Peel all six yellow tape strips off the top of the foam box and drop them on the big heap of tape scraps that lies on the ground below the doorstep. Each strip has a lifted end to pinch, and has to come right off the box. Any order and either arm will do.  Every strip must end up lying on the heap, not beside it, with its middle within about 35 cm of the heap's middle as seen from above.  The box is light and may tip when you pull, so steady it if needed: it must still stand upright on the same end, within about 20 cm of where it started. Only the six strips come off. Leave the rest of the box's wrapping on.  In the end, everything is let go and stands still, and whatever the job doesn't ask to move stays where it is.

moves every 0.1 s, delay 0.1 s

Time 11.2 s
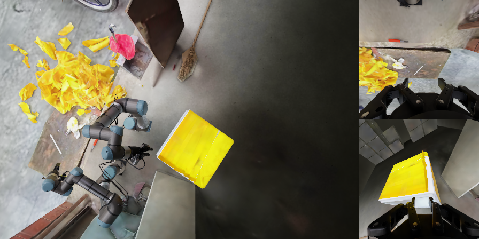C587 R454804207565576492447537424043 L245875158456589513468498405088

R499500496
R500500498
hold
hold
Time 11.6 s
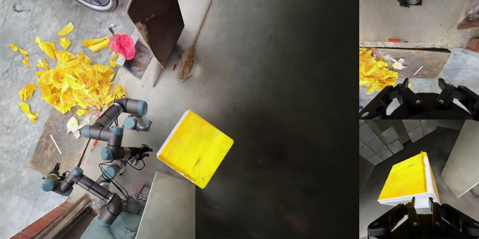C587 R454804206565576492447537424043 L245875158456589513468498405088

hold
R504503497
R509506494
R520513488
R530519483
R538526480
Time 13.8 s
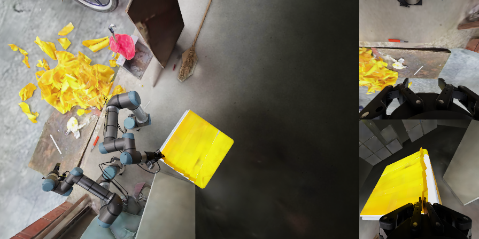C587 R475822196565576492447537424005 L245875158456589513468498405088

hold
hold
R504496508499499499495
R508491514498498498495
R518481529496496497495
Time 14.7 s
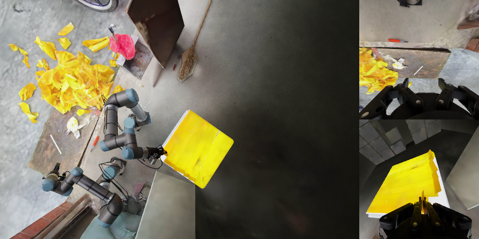C587 R481816206568573490451535420005 L245875158456589513468498405088

R545453574488490491495
R546451576488490491495
R546450576488490491495
R547450576488490491495
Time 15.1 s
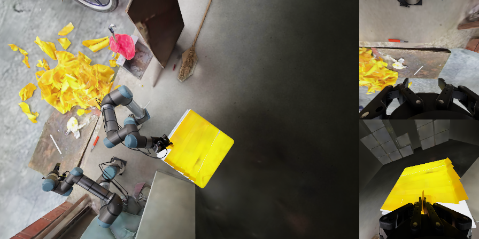C587 R490807221573568489460530414005 L245875158456589513468498405088

R547450576487490491495
R547450577487490490495
R547451577487490490495
R547451578488489490495
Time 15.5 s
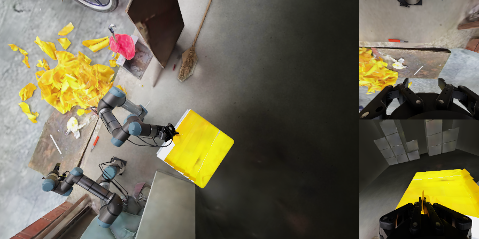C587 R503794241579560489470522407005 L245875158456589513468498405088

R546451578488489490495
R541451581488488491495
R537452583488487491495
R527453587489485491495
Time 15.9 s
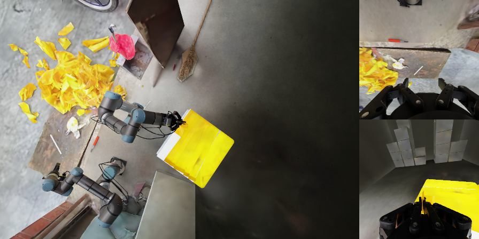C587 R513782260585553491481514403005 L245875158456589513468498405088

R518455590489484491495
R503460591491481492495
R491463592491479492495
R474469590493478494495
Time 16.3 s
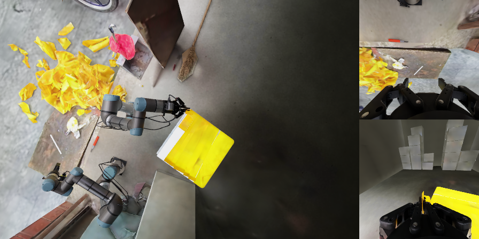C587 R518772281589546498494506400005 L245875158456589513468498405088

R462474587494477495495
R449481582496476496495
R439486578497476497496
R431489574499476498496
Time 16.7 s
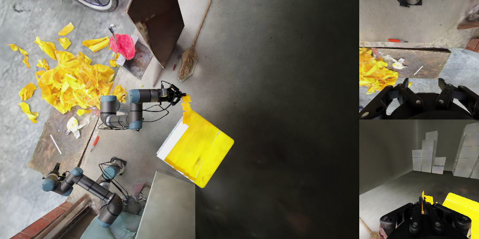C587 R510765302590542513513501401004 L245875158456589513468498405088

R426493570499476499496
R423496568500476500496
R422497566500476500496
R421498566500476500496
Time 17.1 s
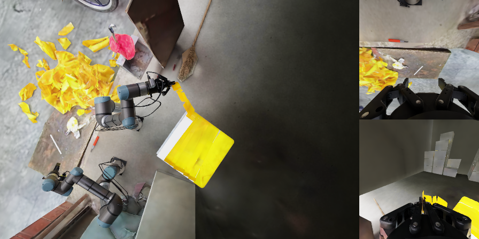C587 R493763319586540530533500406004 L245875158456589513468498405088

R421498565500476500496
R424498562500477500496
R427498559500478500496
R440498548500482500496
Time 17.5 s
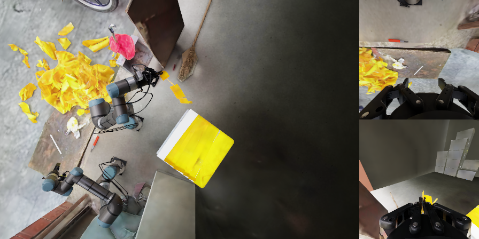C587 R474762335579540546551500414004 L245875158456589513468498405088

R451499538500486500496
R468499525499491501497
R480500515499494501497
R490500508499497501497
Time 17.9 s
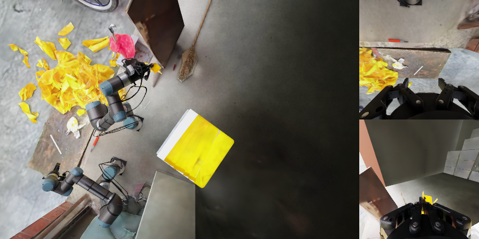C587 R461762345572540556561500421003 L245875158456589513468498405088

R495500504
R498500502
hold
hold
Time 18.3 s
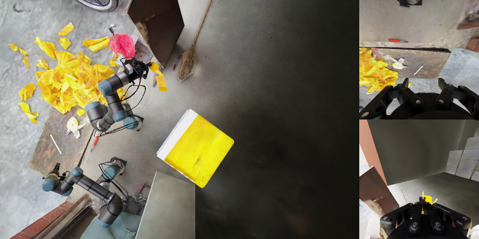C587 R459762346571541557563500422003 L245875158456589513468498405088

hold
hold
hold
hold
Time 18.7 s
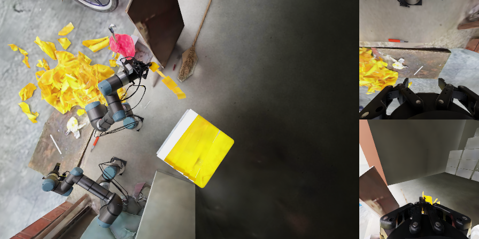C587 R459762346571541557563500422003 L245875158456589513468498405088

hold
hold
hold
hold
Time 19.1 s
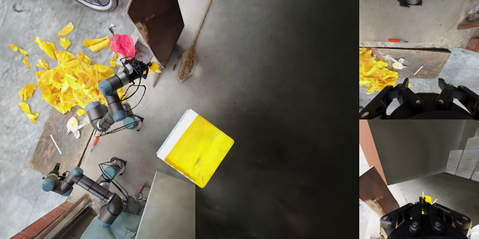C587 R459762346571541557563500422003 L245875158456589513468498405088

R493504503499498500497
R486509506498496501497
R470519512496491503497
R455527517494487504497
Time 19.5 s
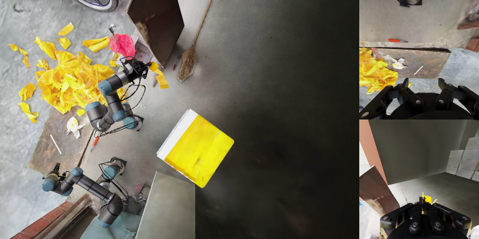C587 R458762347570542558564499423003 L245875158456589513468498405088

R436538523491482506497
R421546527489478507497
R409551529488475507497
R401554529488473508497
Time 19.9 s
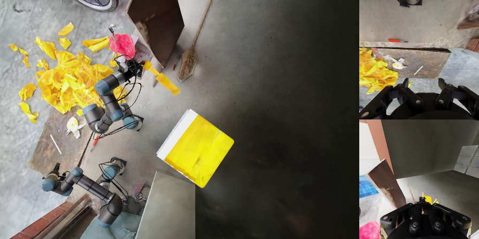C587 R447769351562547563572498431003 L245875158456589513468498405088

R396555527488472507497
R393555525488471507497
R391553523488472506497
R390552520489472506497
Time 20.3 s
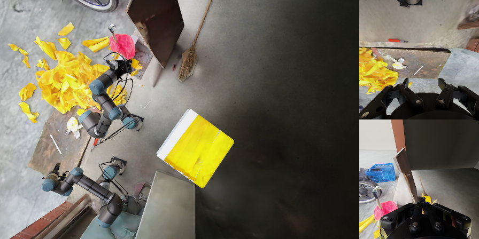C587 R424782358544557569586497449003 L245875158456589513468498405088

R388550517490473505497
R387548515491473505497
R386546512492474504497
R385544509493475503497
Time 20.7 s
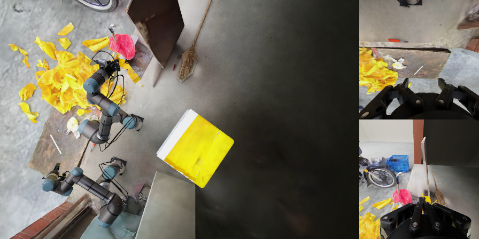C587 R394795363522566572596498473003 L245875158456589513468498405088

R384542507494476502497
R383540504495476502497
R383538502496477502497
R382537500497478501497
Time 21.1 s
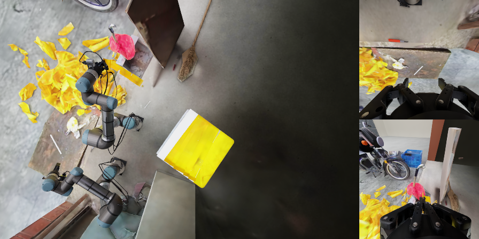C587 R366805365505570571600499494003 L245875158456589513468498405088

R382535497498478501497
R381533495498479500497
R381532493499479500497
R381531492499479500497
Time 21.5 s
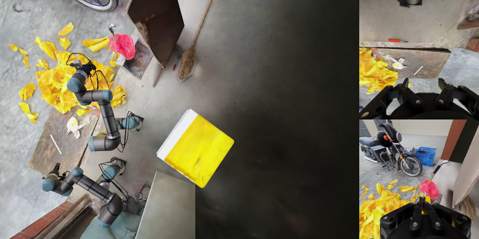C587 R338814365492572569599500512003 L245875158456589513468498405088

R381531491500479500497
R380531491500480500497
R380531491500480500497
R380530491500480500497
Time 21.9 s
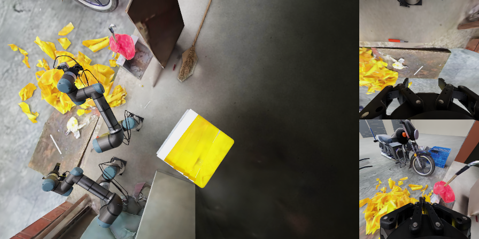C587 R309821363480572567596500529003 L245875158456589513468498405088

R380530491500480500497
R380530491500479500497
R381529490500479500497
R381529490500479500497
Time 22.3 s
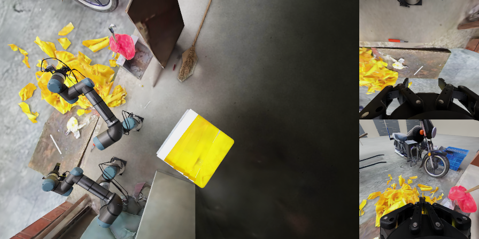C587 R281828361469572562589500545003 L245875158456589513468498405088

R381530490500479500497
R381530490500480500497
R382533490500480501497
R382536491500481501497
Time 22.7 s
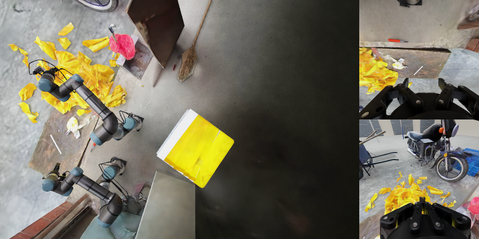C587 R252835359459572556580500560003 L245875158456589513468498405088

R385542491500482501497
R386547491501483501497
R390553490501485501497
R392558490502486502497
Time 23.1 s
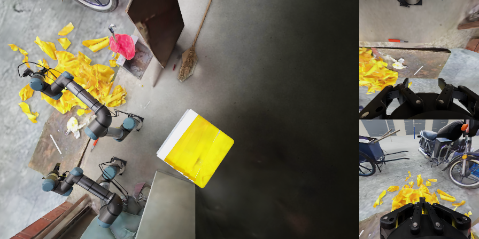C587 R224845357450572549570500571003 L245875158456589513468498405088

R396564490502487502497
R399569490502489502497
R403574490502490502497
R406577490502491503497
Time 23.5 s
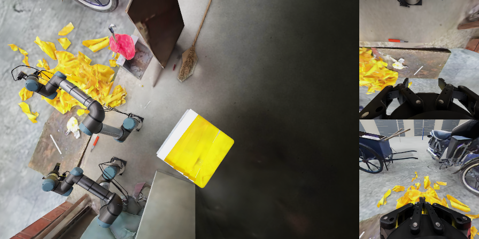C587 R202857354445571545563500578003 L245875158456589513468498405088

R409579490502492503497
R411580490502492503497
R419573491502493503497
R427567492502494503497
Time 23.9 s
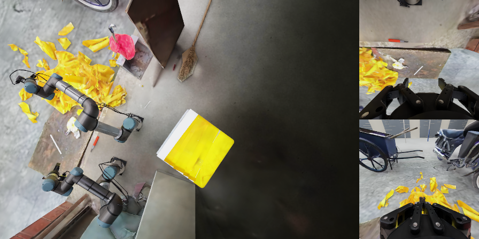C587 R177878352440568541556500583003 L245875158456589513468498405088

R443553494501496502497
R456542495501497502497
R471527497501498501540
R482517498500499501540
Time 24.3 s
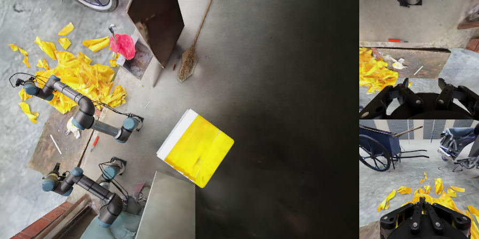C587 R162891350437567539553500585003 L245875158456589513468498405088

R490509499500499500540
R495505499500500500540
R498502499500500500529
R499502499500500500514
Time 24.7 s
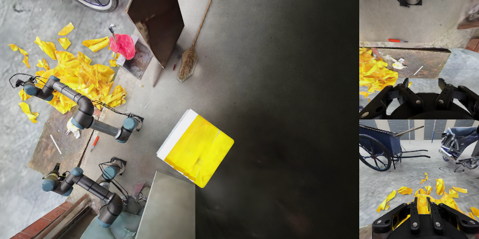C587 R159894350436566539552500585036 L245875158456589513468498405088

hold
hold
hold
hold
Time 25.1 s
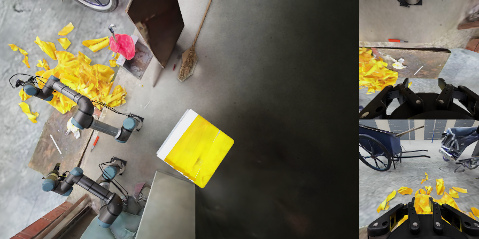C587 R159894350436566539552500585043 L245875158456589513468498405088

hold
hold
hold
hold
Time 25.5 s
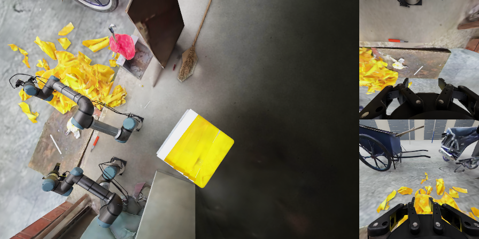C587 R159894349436566539552500585043 L245875158456589513468498405088

hold
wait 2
R509497500500501500500
R518495500499502500500
R539489500498506499500
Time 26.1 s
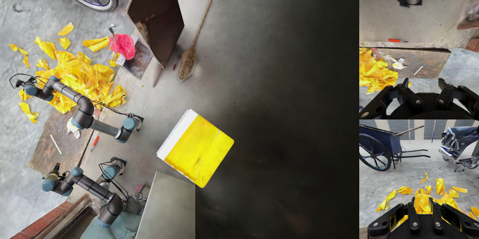C587 R159895349436567539552500585043 L245875158456589513468498405088

R557481501498508499500
R580476501497512499500
R597471500496514499500
R610468500495516499500
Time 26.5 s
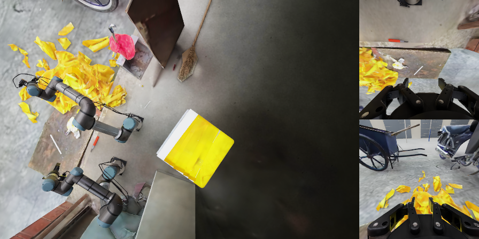C587 R168893349439568541556501583043 L245875158456589513468498405088

R618467500495518498500
R623467499495518498500
R625467499495519498500
R625467498495519498500
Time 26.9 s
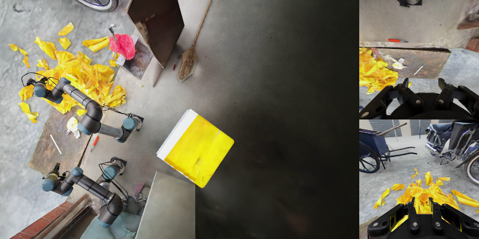C587 R198885350447571547568503573043 L245875158456589513468498405088

R625467498495519498500
R625468498494518498500
R625468498494518498500
R625468498494518498500
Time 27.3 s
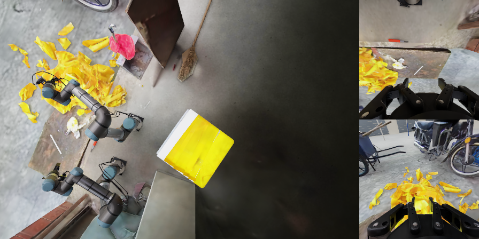C587 R228877350456574551579505561043 L245875158456589513468498405088

R625468498494518498500
R625468498495519498500
R625468497495519498500
R625468497495519498500
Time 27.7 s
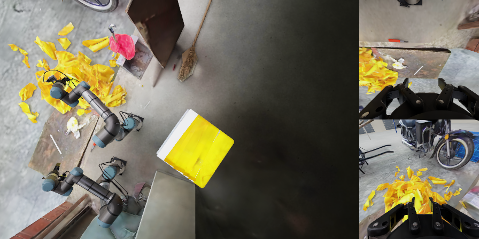C587 R258869350465577553587506549043 L245875158456589513468498405088

R625468496495519498500
R625468496494518498500
R624468496494518498500
R624468496494518498500
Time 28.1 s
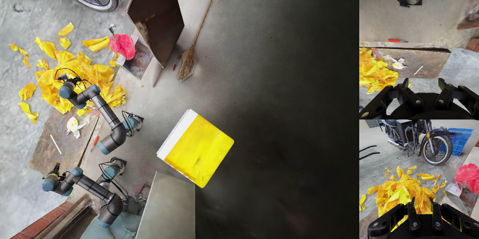C587 R288861351475580555594506534043 L245875158456589513468498405088

R624468495494518498500
R624468495495518498500
R624467495495518498500
R623467495495518498500
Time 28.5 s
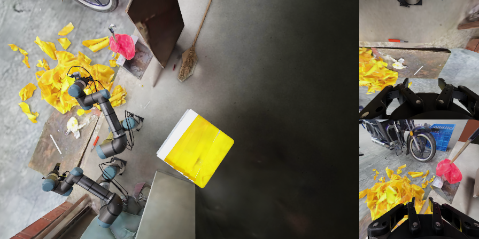C587 R314855351484583553598506521043 L245875158456589513468498405088

R623467495495519499500
R622466494495519499500
R622466493495519498500
R621465489496520498500
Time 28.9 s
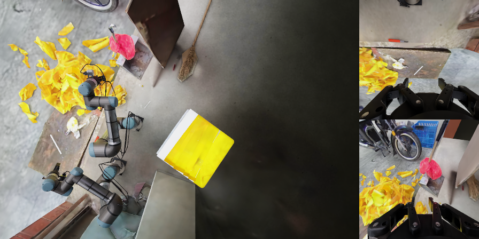C587 R348847351494586551600505504043 L245875158456589513468498405088

R621465485496521498500
R620463479497522498500
R619462474497524498500
R616461466498526497500
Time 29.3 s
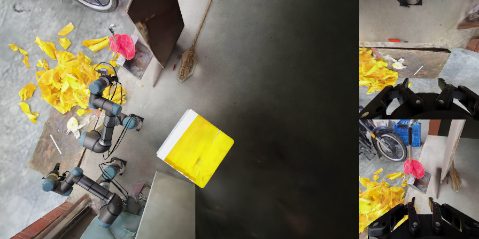C587 R377839348504588548599503486043 L245875158456589513468498405088

R614460461498528497500
R611459453499531497500
R608458447500532497500
R604458439501534496500
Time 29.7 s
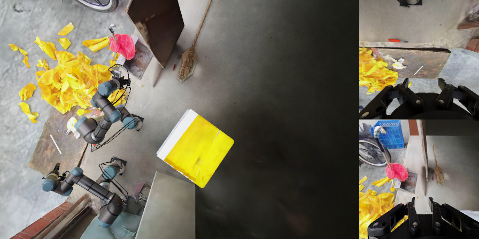C587 R406829340517588544593500464043 L245875158456589513468498405088

R601457433502536496500
R596457427502537496500
R592456422503537496500
R586457415504538495500
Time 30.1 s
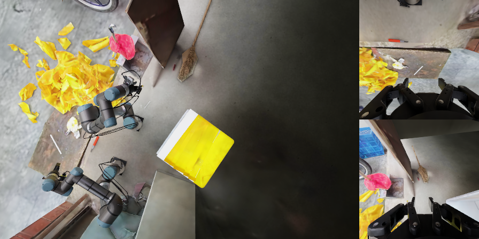C587 R428820328530587539581498442043 L245875158456589513468498405088

R581458410504539495500
R574461404505540495500
R569463399506541495500
R560468392508543495500
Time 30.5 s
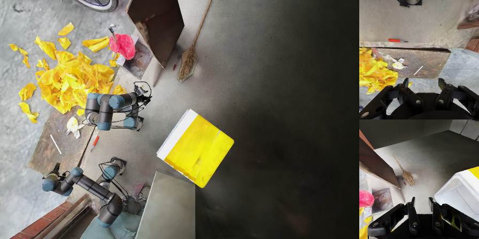C587 R451809305545585528555498416043 L245875158456589513468498405088

R553472387509543495500
R542477382511544494500
R533482378512544494500
R521488376513543494500
